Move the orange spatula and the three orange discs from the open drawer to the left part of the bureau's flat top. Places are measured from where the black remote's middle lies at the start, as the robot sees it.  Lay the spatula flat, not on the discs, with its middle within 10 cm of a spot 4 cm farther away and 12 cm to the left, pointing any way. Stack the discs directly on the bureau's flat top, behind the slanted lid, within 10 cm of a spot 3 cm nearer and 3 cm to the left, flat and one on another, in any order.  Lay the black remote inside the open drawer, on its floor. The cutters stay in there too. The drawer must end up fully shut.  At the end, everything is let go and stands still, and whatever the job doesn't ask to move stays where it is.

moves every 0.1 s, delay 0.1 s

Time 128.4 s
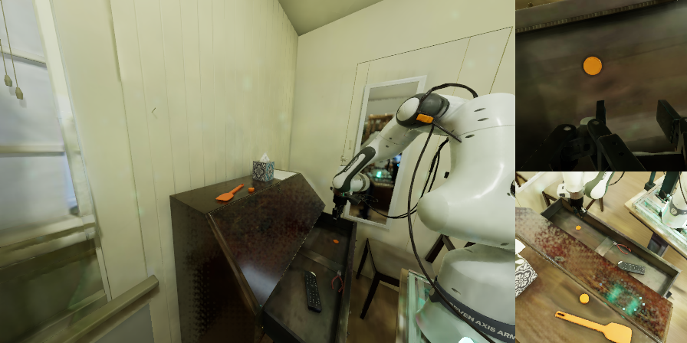C511 R631616458500600500428500430051e645472372

R515533515502497501500
R510537515502497501500
R507538515503497501500
R505539515503498501500
R504536514503498501500
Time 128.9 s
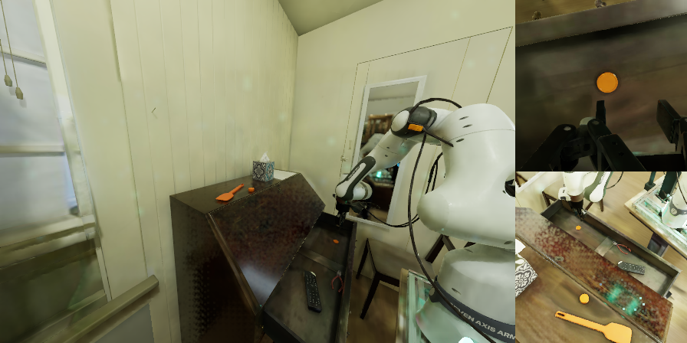C511 R637629460499600500429500430051e648480379

R501532513503498501500
R500527513503498501500
R499522512503498500500
R498519512503498500500
R498516511503498500500
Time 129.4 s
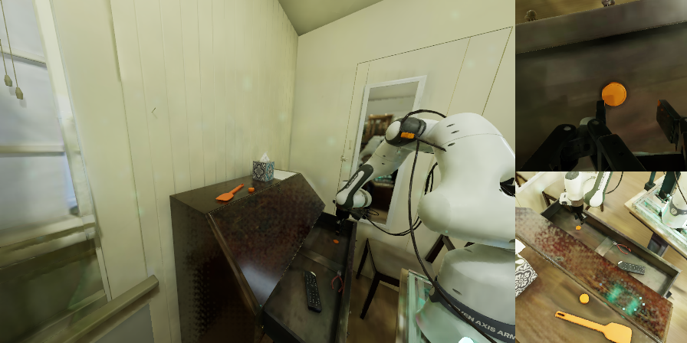C511 R638639460499600500429499429051e649486384

R498513511
R498512510
R498512510
R498512510
R498510510
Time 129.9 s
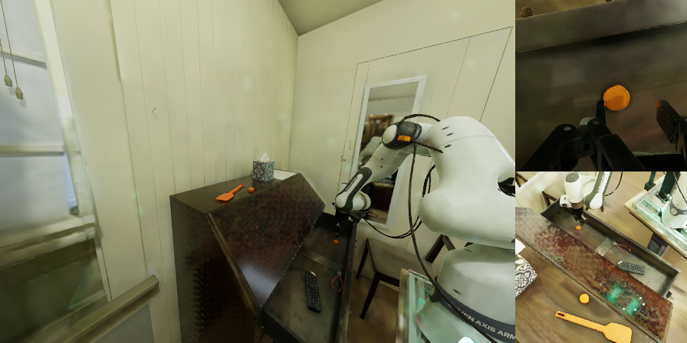C511 R638642461499600500430499429051e649489386

R498508509
R498506509
R499504509
R499503509
R498503509
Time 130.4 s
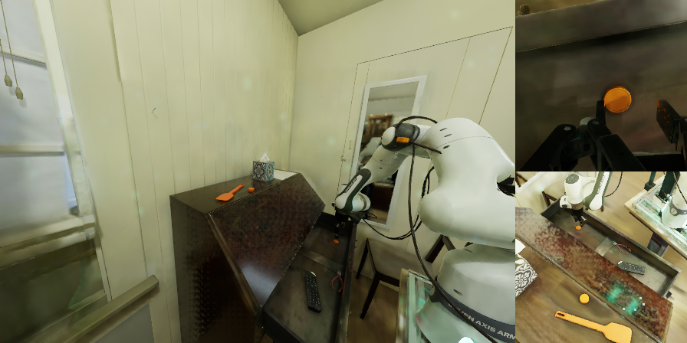C511 R638644462499600501430500429051e649491387

R498503507
R498503504
R499502502
hold
hold
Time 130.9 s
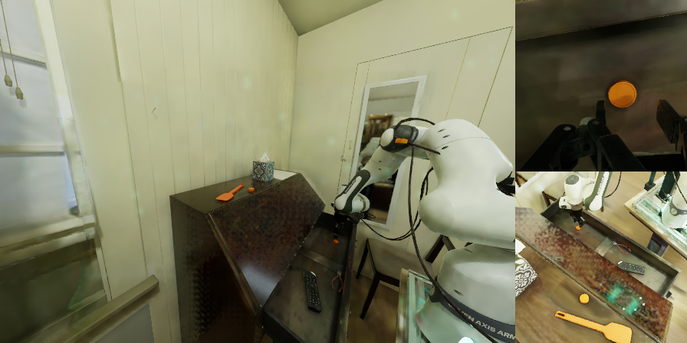C511 R637645463499600503431501428051e649492388

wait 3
R501502499
R501505499
R501506500
R501509500499501500500
R501510501
R501510501
R500510502
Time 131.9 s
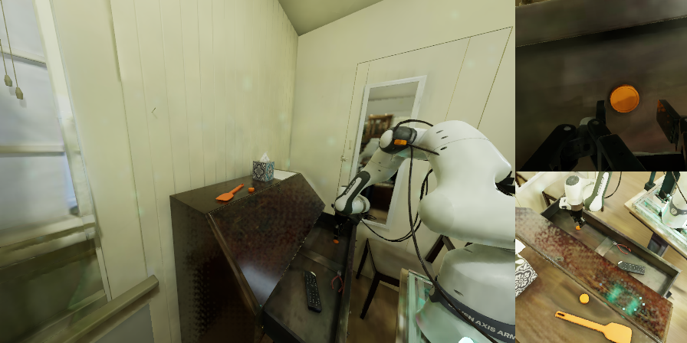C511 R638647463499600502430501429051e649493389

R500511502
R500510502
R500510502
R500510502
R500509502
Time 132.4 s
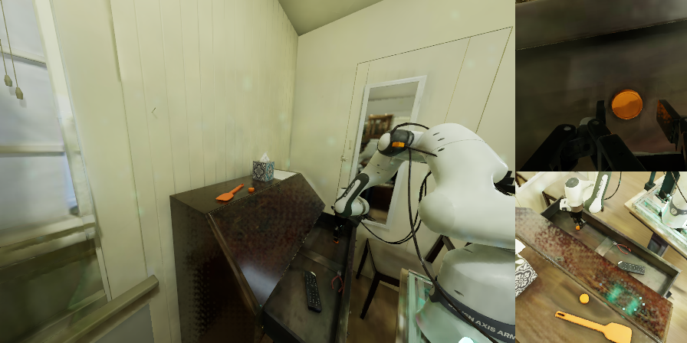C511 R638650463499600502430500429051e649496390

R500510502
R500510502
R499510501
R499510501
R499510501
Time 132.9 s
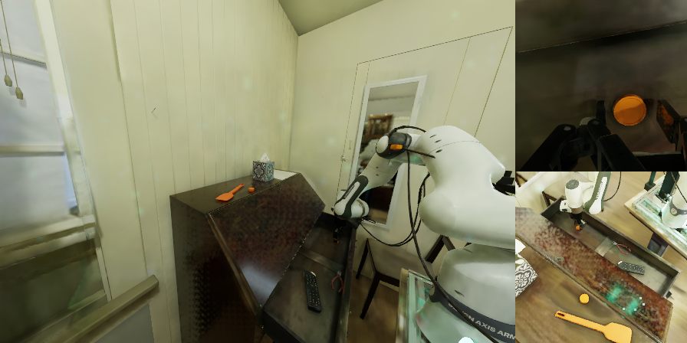C511 R638653463499600502430500429051e649498391

R500509502
R500507502
R500506502
R500506502
R499506501
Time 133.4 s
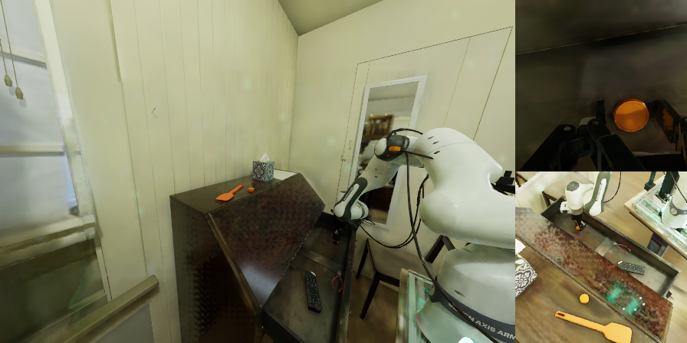C511 R638656463499600502430500429051e649500392

R500500500
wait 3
R500499500
R500497500
R500497500500500500493
R500497500500500500493
R500497499500500500460
R500498498500500500460
R500498498500500500460
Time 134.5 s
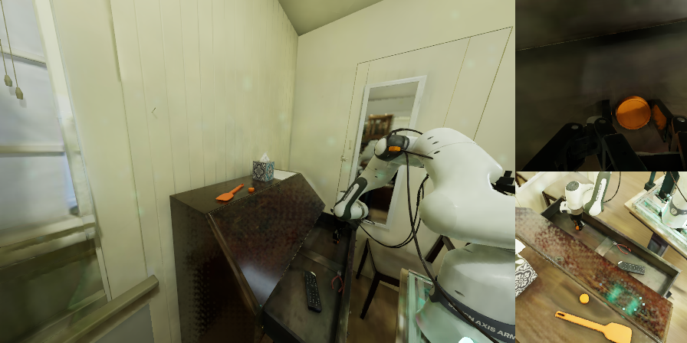C511 R638655464499600502430501429031e649500392

R500499497499500500469
R500500497499500500470
R500499497499500500470
R500499497499500500470
R500499497
R500499497
R500499497
R500499497
R500499497
R500499498
hold
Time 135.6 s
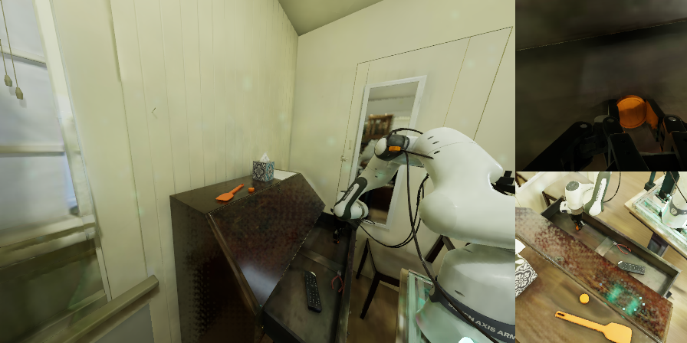C511 R638655464499600502430501429030e649500392

hold
hold
hold
hold
R500483501
R500467500
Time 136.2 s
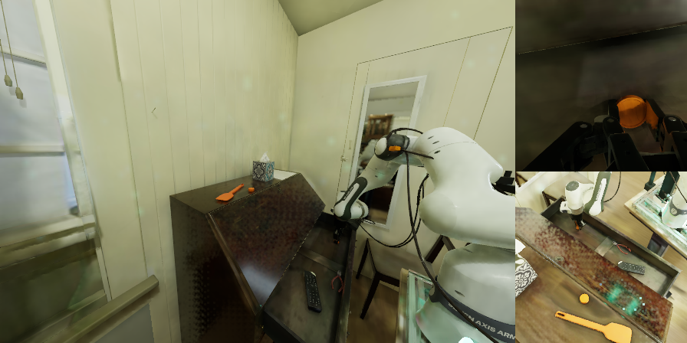C511 R638655463499600501430500429030e648497391

R497444500
R495426498
R487418494
R480416490
R468422485
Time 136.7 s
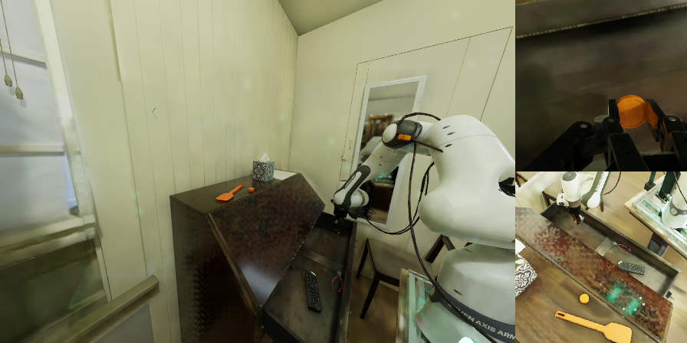C511 R636632464500600501429501430030e647484383

R459428483
R450437481
R445444481
R440449482
R438451484500500500490
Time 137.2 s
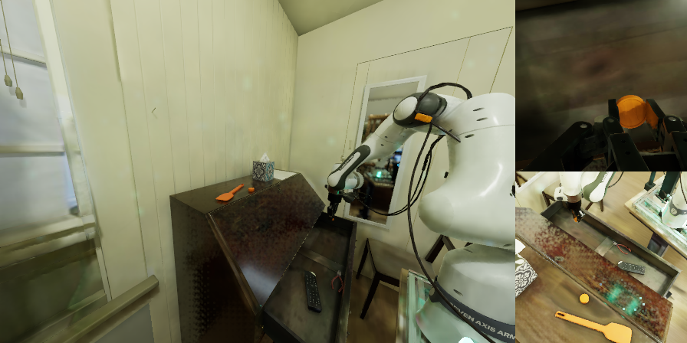C511 R617609459500600501431500428030e639469369

R437451485
R437451486
R437451487
R437451487
R436451489501500501490
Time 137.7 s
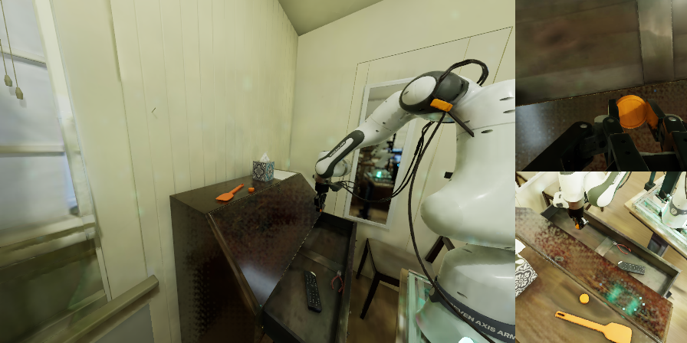C511 R593592452501600500431501427030e630462359

R435451490
R434450492
R433450493
R432450494
R431450494
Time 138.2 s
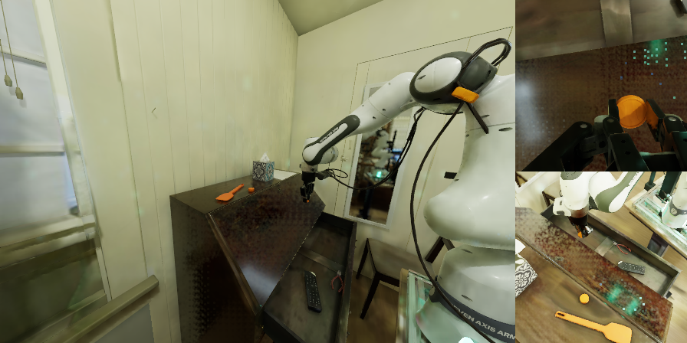C511 R570574445502600501432502427030e623458351

R430451494499500503490
R430451494499500503490
R429451495499500503490
R428452495499501503490
R427454496498501503490
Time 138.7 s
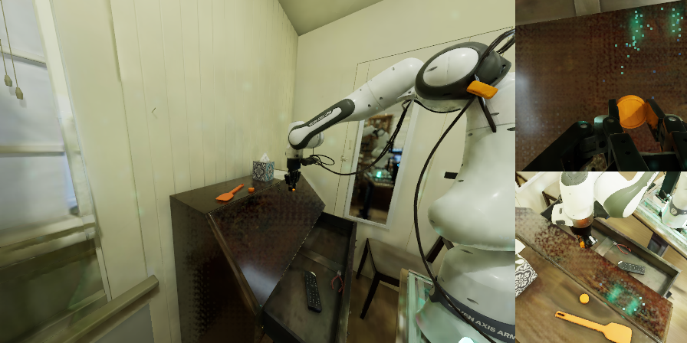C511 R546556439503600502433503426030e618458349

R426457498498500503490
R431467503498500503490
R437476507
R442483510
R454490512
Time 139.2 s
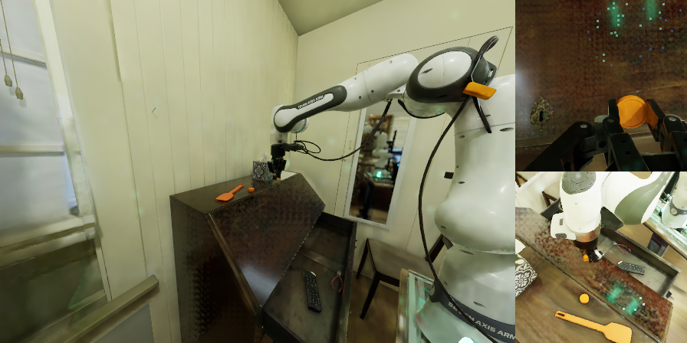C511 R525542434502600501433502426030e612461353

R453495512
R450498512
R444500511
R452501511
R455512513
